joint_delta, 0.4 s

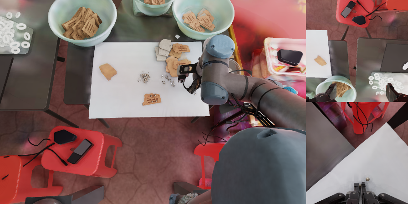R joints 79 -74 123 -139 -90 -58, 491 -269 23, 0 0 -100, -73 68 0, 6. L joints 73 -126 113 -102 -81 -15, 374 373 418, 45 2 -89, -2 100 1, 87. Camera 178 -44 768, 32 -5 -95, -3 -100 4

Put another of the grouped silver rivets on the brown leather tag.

R499469487544500499495 L500500500500500500501
